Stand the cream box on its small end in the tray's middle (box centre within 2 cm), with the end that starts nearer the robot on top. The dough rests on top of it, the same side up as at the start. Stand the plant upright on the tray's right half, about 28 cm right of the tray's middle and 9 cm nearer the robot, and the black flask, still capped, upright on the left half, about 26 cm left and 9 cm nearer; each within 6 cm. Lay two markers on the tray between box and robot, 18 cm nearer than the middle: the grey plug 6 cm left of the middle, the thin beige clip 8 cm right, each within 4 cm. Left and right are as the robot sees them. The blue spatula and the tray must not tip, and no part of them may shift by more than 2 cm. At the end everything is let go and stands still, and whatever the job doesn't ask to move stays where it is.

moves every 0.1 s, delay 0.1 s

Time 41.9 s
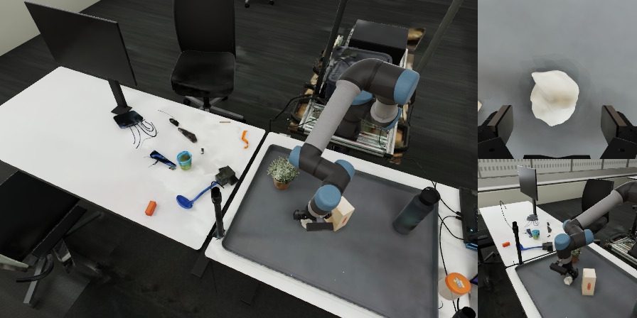C550 R571773399499597526400499498071

R501525506
R501517504
R501511503
R501508502
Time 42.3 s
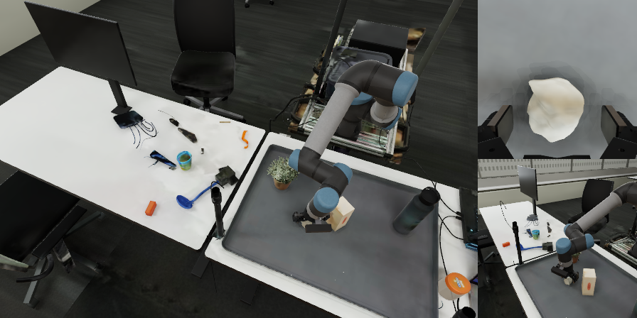C550 R571778401499597525400499498071

R501506501
R500503501
R500501500
hold
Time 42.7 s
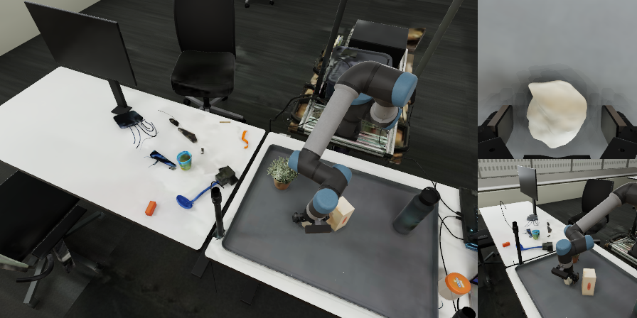C550 R571780401499597526400500498071

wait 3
R500498499
R500498499
hold
hold
R500499499500500500460
R500499499500500500460
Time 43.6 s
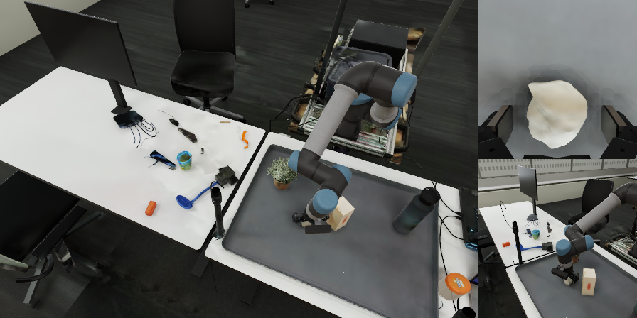C550 R571780401499597526400500497071

R500499499500500500460
hold
R500500500500500500460
R500500500500500500460
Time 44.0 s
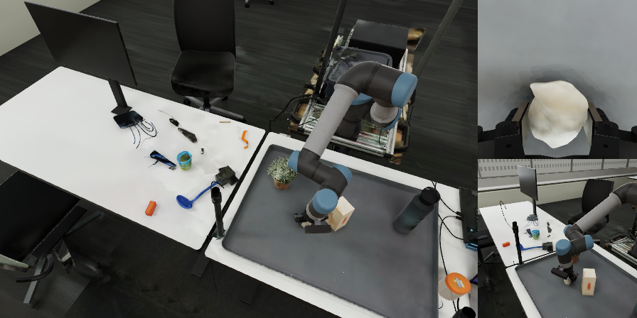C550 R571779401499597526400500498039

R500501501500500500466
R500501501500500500466
R500501501500500500466
hold
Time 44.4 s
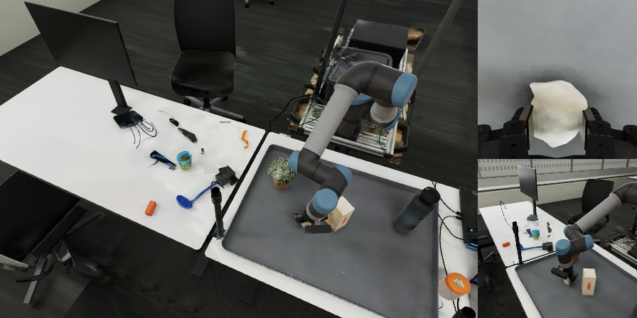C550 R571779401499597526400500498035

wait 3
R500493501
R500486501
R500473501
R499462500
R499462500
R499465499
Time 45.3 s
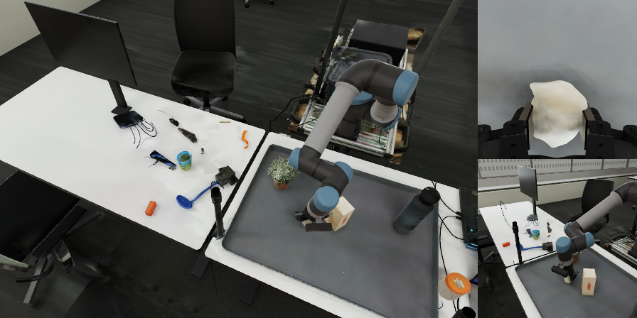C550 R571775401499597526400500498035

R499474499
R499483499
R499489499
R499494499
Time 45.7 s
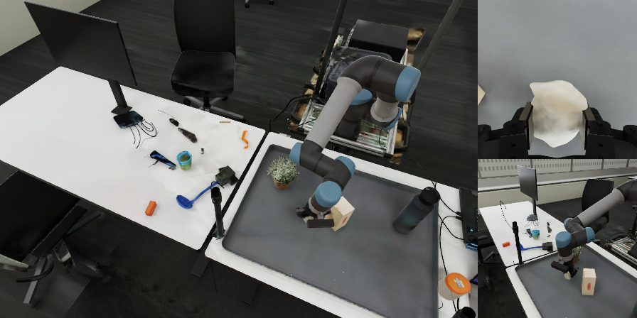C550 R571768401499597526400500498035

R499496500
R499497500
R499498500
hold
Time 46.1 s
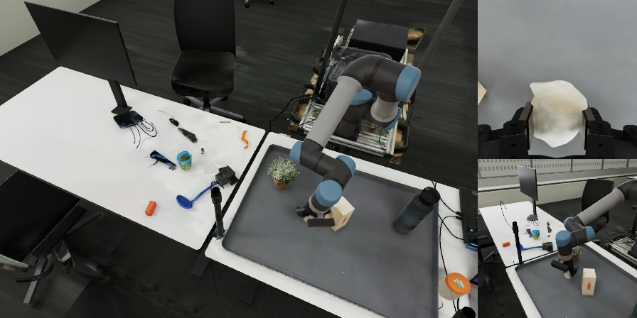C550 R571767401499597526400500498035

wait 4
R504492500
R508482500
R517460501
R526441501
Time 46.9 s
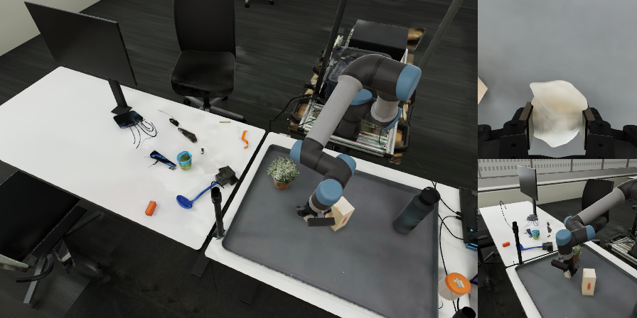C550 R571765401499597526400500498035

R538426502
R547418502
R563430503
R575446504
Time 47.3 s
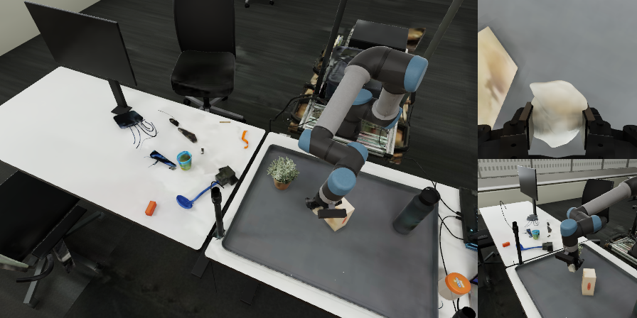C550 R579749401499597526400500498035

R572472504
R565494504
R547511504
R531521503
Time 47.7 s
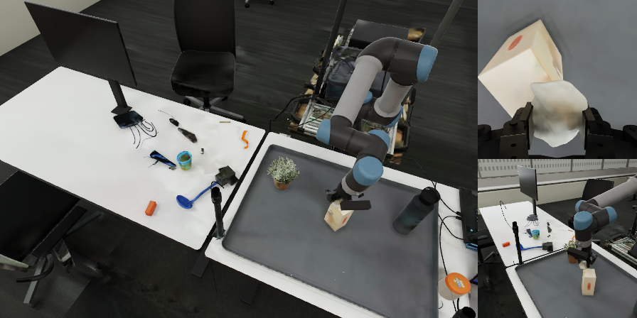C550 R595740402499597525400500498035

R519520502
R511517501
R506512501501500500532
R504508501501500499532
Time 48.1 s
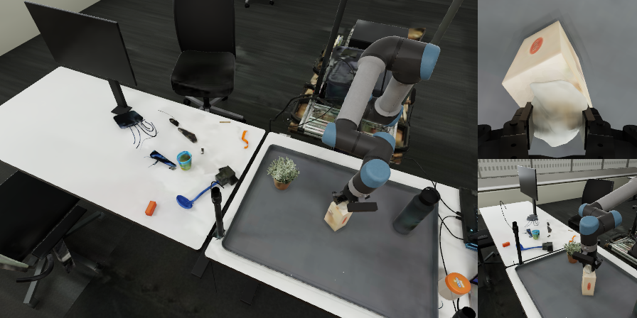C550 R600744402499597525400500498035

R503506501501500499532
R503505501501500499532
R502505501501500500525
R502505501501500500511
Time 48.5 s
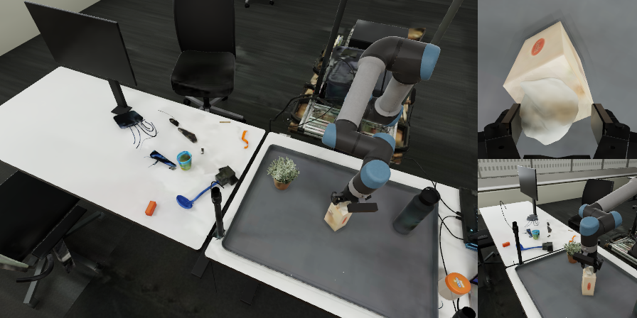C550 R601745402499597525400500498061

R502504501
R501503500
hold
hold
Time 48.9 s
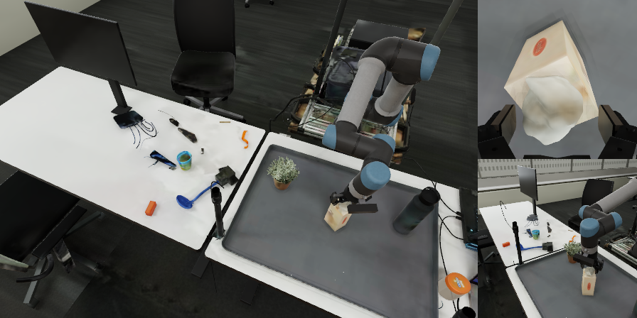C550 R601746402499596526400500498067

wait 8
R500488497
R500478494
R487465500498500500500
R474455507497500500500
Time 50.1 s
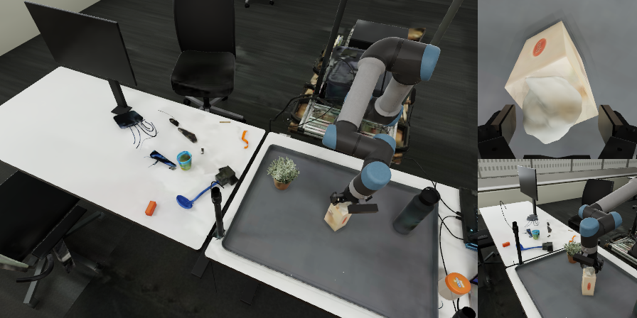C550 R601744402499596526400500498067

R453461524494500500500
R436469539493500499500
R423479551491500499500
R415486558490500499500
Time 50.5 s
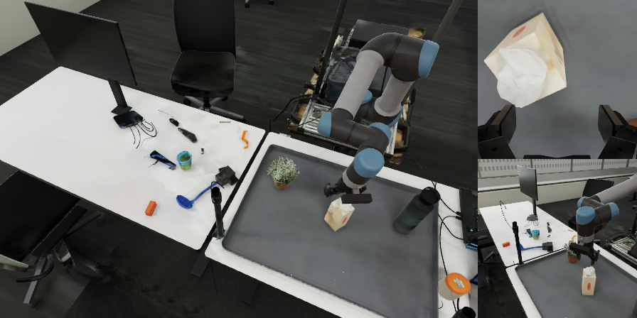C550 R589735407500598522400500498067

R412491563490500500500
R410493564490500500500
R410495566490500500500
R410496566491500500500
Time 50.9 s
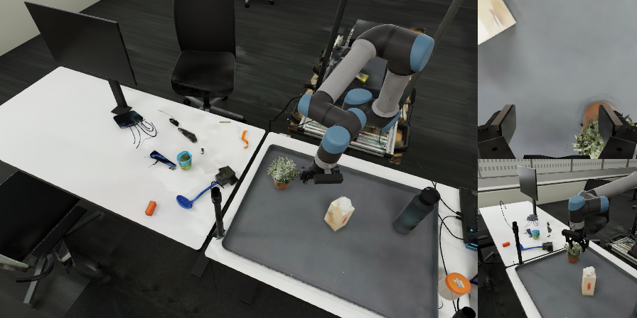C550 R571733420500599515400500498067

R410499566491500500500
R410501566492500500500
R410505566493500500500
R410508566493500500500
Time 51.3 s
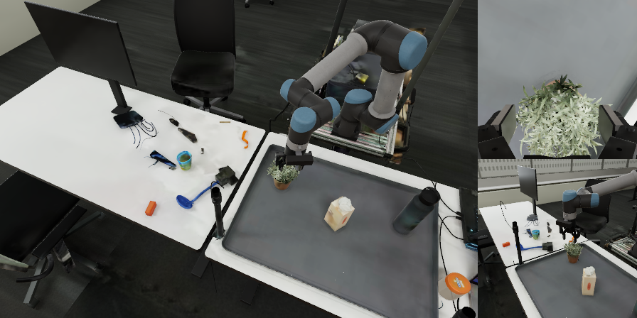C550 R549732436500600507400500498067

R410512566494499500494
R410516566495499500494
R410520566496500500491
R411523566497500500491
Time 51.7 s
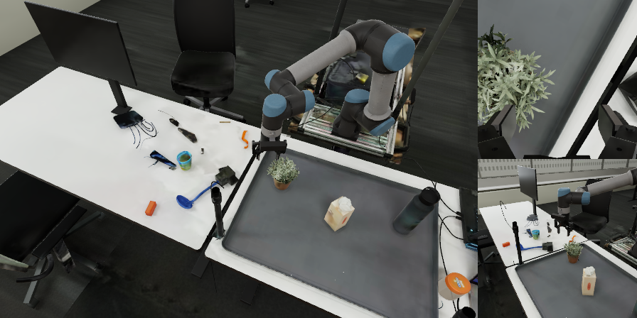C550 R527735451500600502400500497064

R411526565498500500493
R412529565499500499493
R412531565499500499493
R412532565500500499493
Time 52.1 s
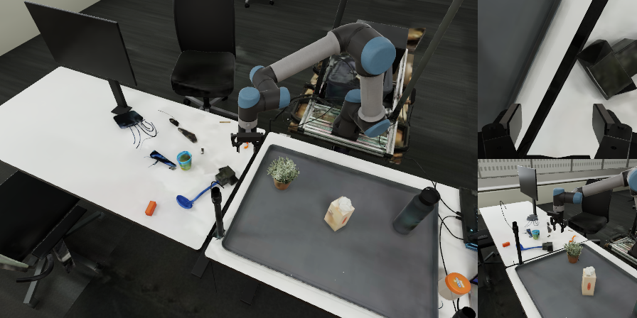C550 R504741469500600500400500497054

R412533565500500500492
R413534564500500500493
R413534564500500500492
R413534564500500500492
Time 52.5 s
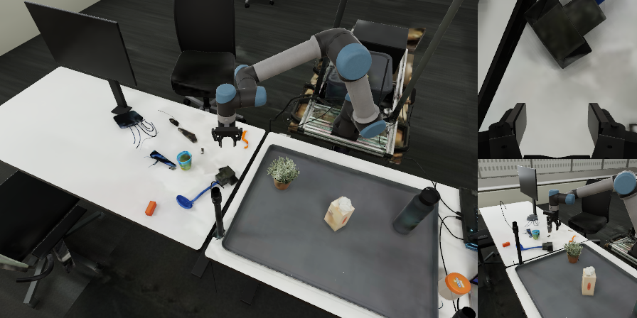C550 R485748482500600500400500497049

R415539563500500500493
R417545562500500500493
R432559552500500500495
R446571541
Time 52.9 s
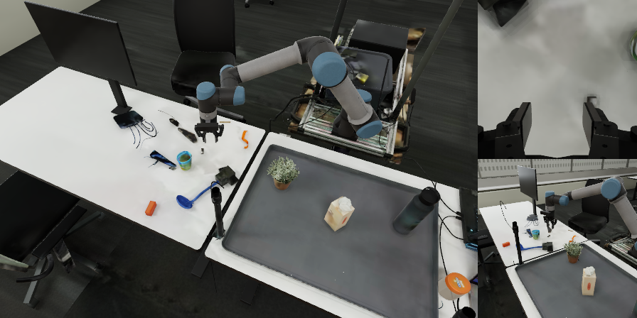C550 R462758498500600500400500497040

R465572528
R480568517
R490555509
R495543505
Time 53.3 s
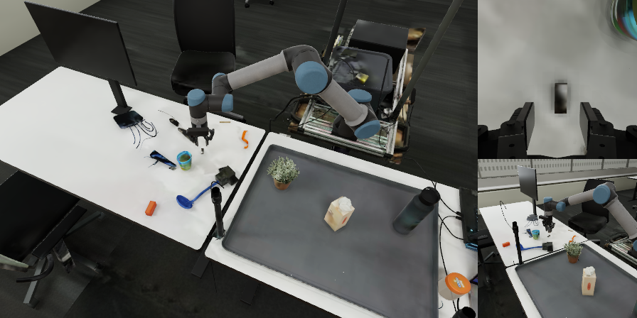C550 R454774505499600500400499497038

R499530503
R500520502
R501512502
R501508501
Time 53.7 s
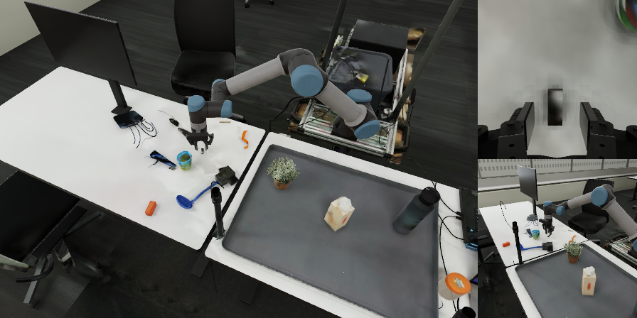C550 R453780505499600500400499497038

R502506501
R502505501
R502504501
R501503501
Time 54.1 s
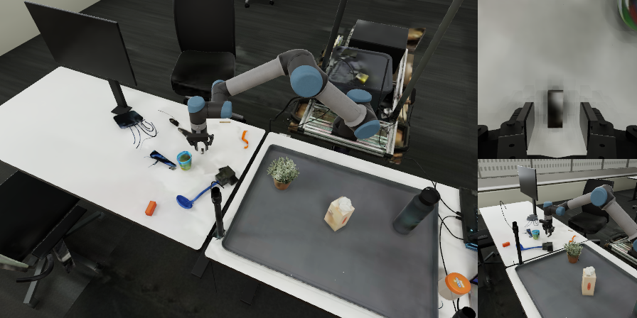C550 R454781505499600500400499497038

hold
hold
hold
hold
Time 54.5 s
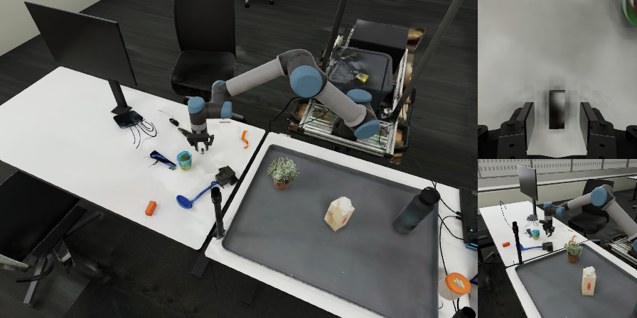C550 R454782506500600500400500497038

hold
R500501499
R500503498500502500500
R500503498500502500462
R500503498500501500462
R500502498500501500462
hold
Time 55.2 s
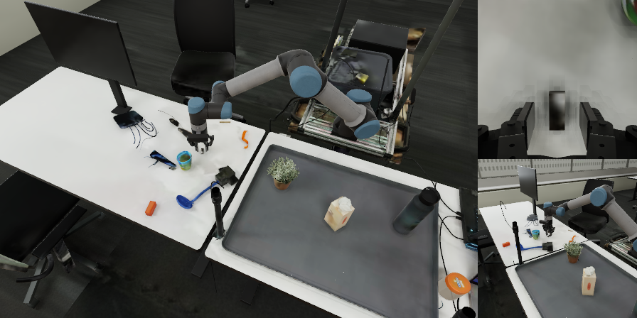C550 R454782506500600500400500498031

R500500498500500500476
R500500498500500500487
R500500498500500500487
R500500499500500500487
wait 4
R500492500
R500483500
R500469500
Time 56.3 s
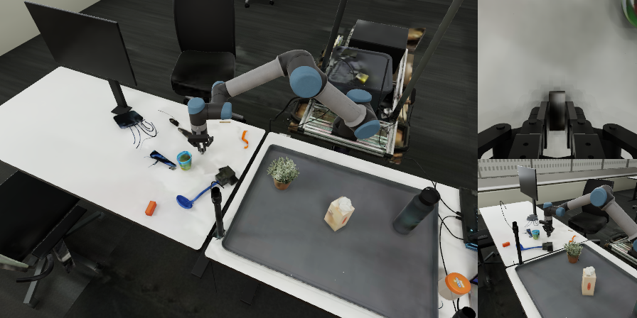C550 R454782505500600500400500498013

R499455500
R499453500
R499456500
R499467501
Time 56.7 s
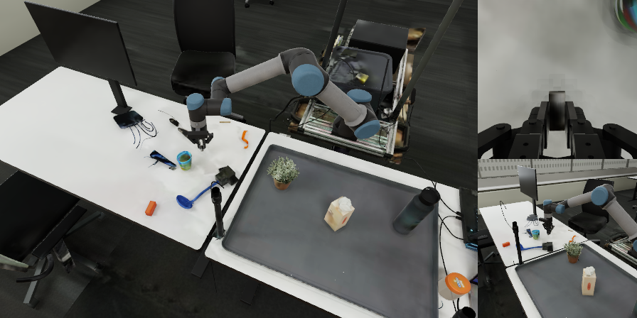C550 R454775505501600500400501498013

R499476501
R499484501
R498488501
R498491501
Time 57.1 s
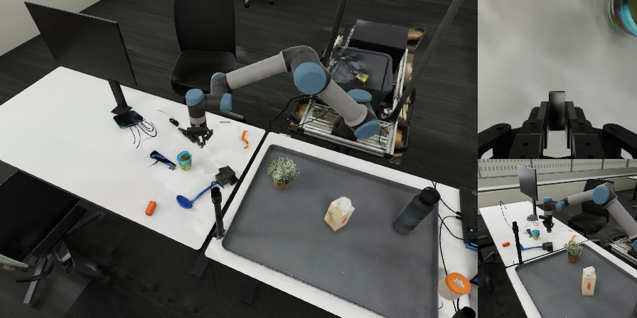C550 R454770505501600500400501498013

R498492501
R499493501
R499494501
R499497501
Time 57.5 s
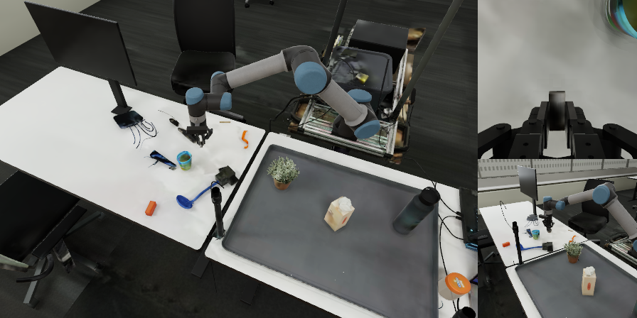C550 R454769505500600500400500498013

R500499501
hold
hold
hold
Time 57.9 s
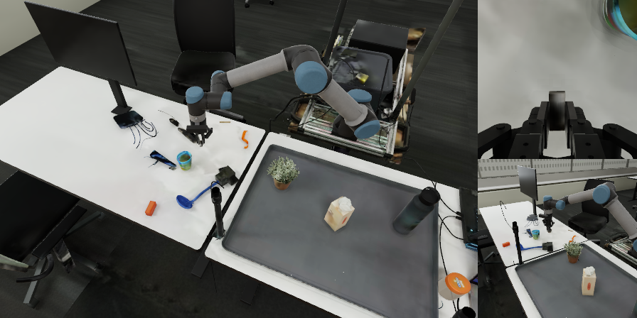C550 R454768505500600500400500498013

R500502500
R500502500
R501502500
R501502500
R500502500
hold
R511501498
R522500496
R546498492
R567495488
R586493484
R599491482
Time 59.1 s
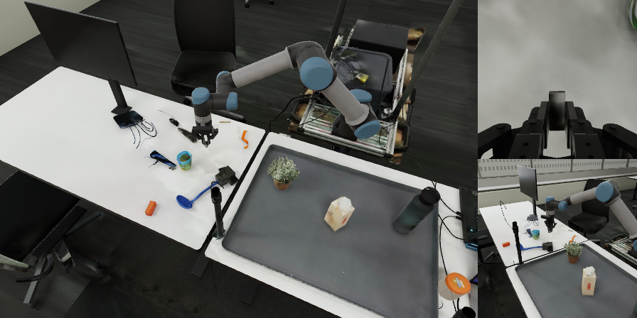C550 R465768504500600500400500499013

R607491481
R611491481
R613491481
R613491480
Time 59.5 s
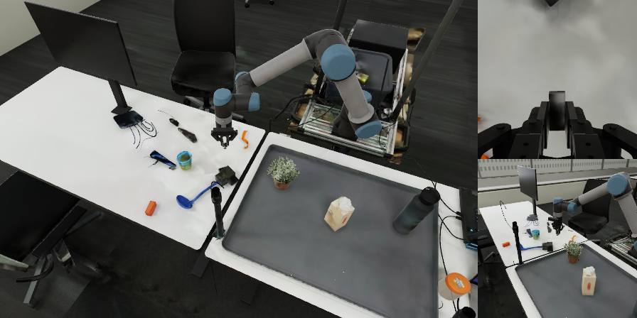C550 R490766499500600500400500499013

R613491480
R613491479
R613492477
R612493476
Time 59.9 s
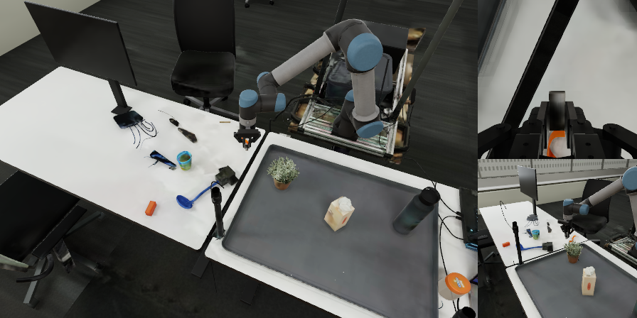C550 R514765495500600500400500499013

R611495473
R611496470
R610497467
R609498464
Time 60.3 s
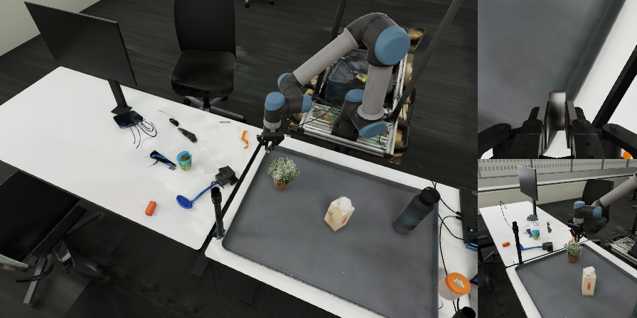C550 R540763488500600500400500499013

R608499461
R607500458
R605501455
R604502452
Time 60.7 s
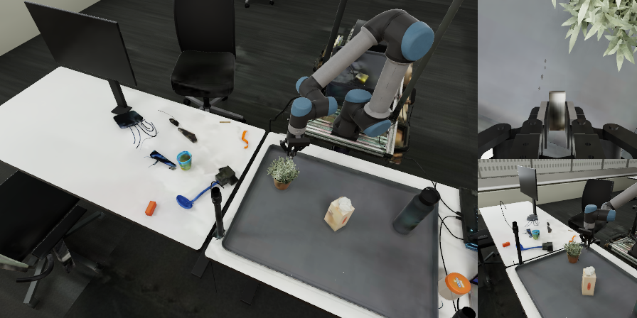C550 R566763479500600500400500499013

R602503449
R600504446
R599505443
R598506441
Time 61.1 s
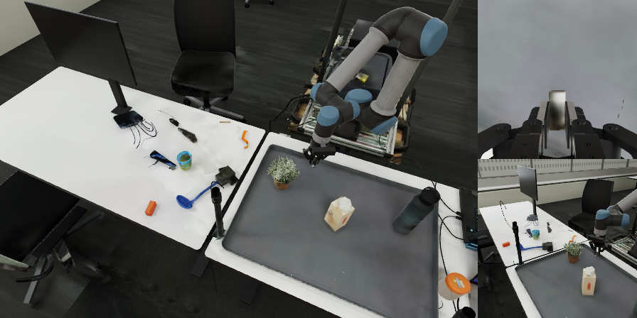C550 R590764466500600500400500499013

R597507440
R597508440
R594512441
R590516442
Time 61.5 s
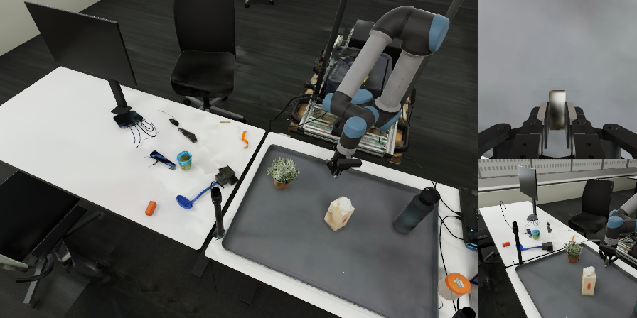C550 R616766450500600500400500499013

R572525454
R555533465
R535535477
R520535486
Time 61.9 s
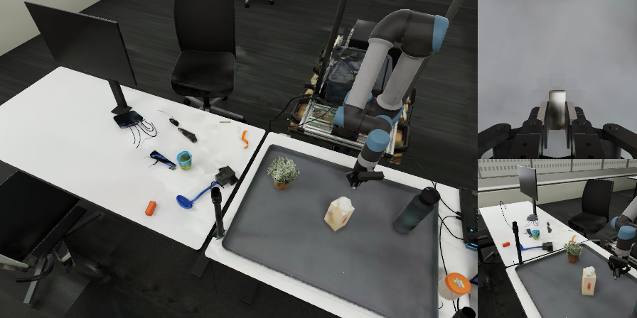C550 R632772439500600500400500499013

R511527492
R506520496
R503512499500500500525
R502507500500500500525
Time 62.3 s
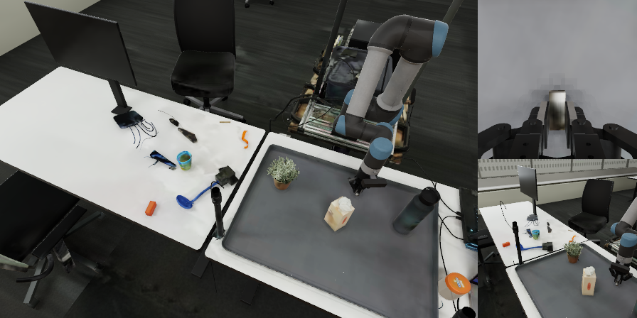C550 R634778437500600500400500499013

R501503500500500500525
R501502500500500500525
R501501500500500500515
hold
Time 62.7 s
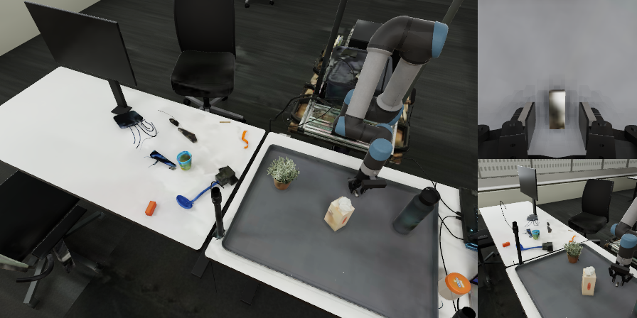C550 R635779437500600500400500499037

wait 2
R500489501
R500478501
R484465513500505500500
R468455524500509500500
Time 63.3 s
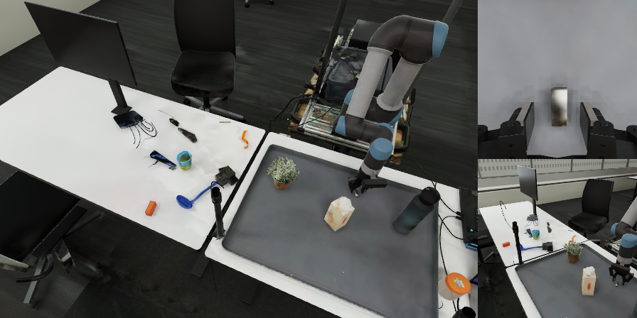C550 R635778438500600500400500499038

R447459540500516500500
R431466552500521500500
R421475562500524500500
R415482567499526500500
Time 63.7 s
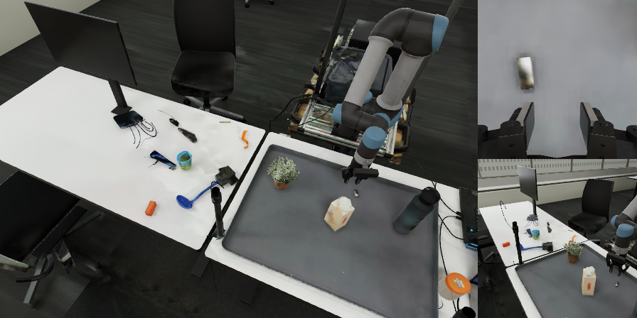C550 R622768447500600501401500512038

R412486570499527500500
R411488572499527500500
R411489572500528500500
R411490573500528500500
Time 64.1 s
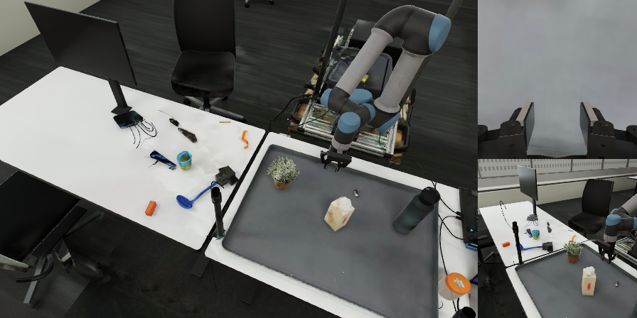C550 R601764464500600500406500534038

R410491573500528500500
R410492574500527500500
R409492574500527501500
R409493573500527501500
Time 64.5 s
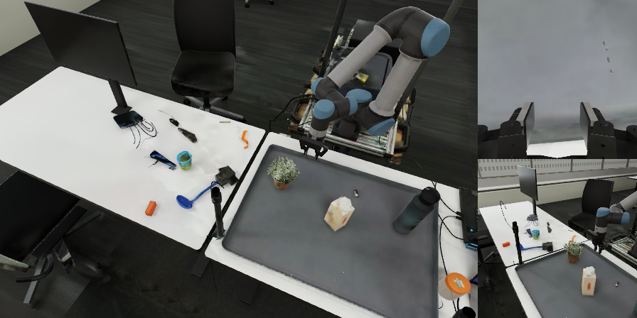C550 R582763479501600500415501552038

R409494574500527501500
R408495574500527500500
R408496574500527500500
R408497574500526500500
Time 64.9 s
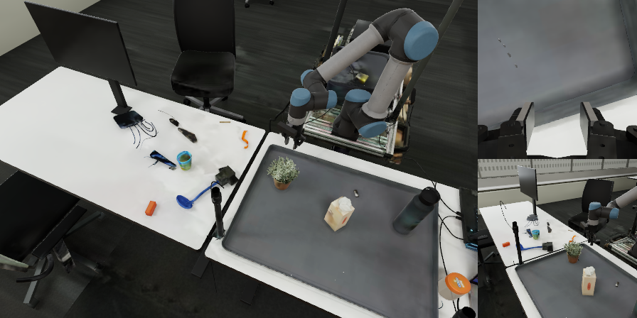C550 R561762496500600500429500570038

R408498574500526500500
R408499574500526500500
R408500575500526501500
R408500575500526501500
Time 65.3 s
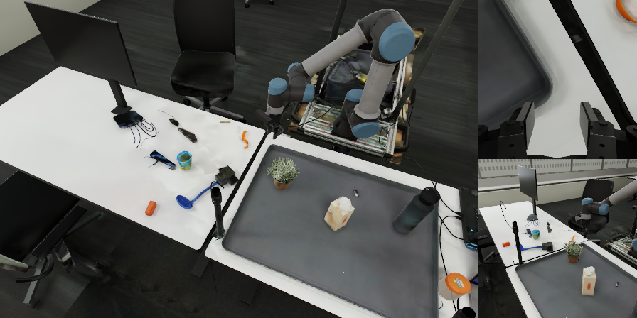C550 R539762513501600500445500584038

R408501575500526501500
R408501575500526500500
R408501574500526500500
R408501574500527500500
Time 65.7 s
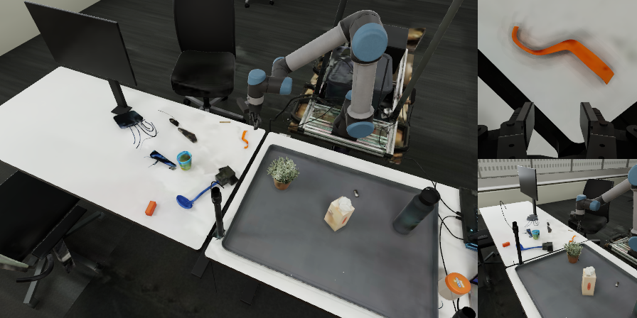C550 R518762531500600500464500593038

R409503574500527500500
R409504574500526500500
R420522566500523500500
R431540558500520500500
